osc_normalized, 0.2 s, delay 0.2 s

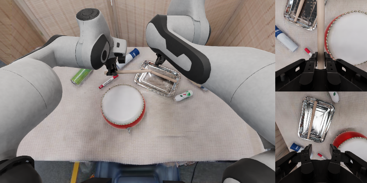R 645 -86 268, 1 18 -98, -99 13 2, 46. L 599 120 217, 0 -9 -100, -100 -1 0, 16. Camera 222 -11 868, 39 2 -92, 3 -100 -1

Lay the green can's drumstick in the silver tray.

[-0.084, 0.164, -0.070, 0.059, -0.019, 0.060, -0.09, 0.004, -0.001, -0.003, -0.004, 0.001, 0.000, 1.00]
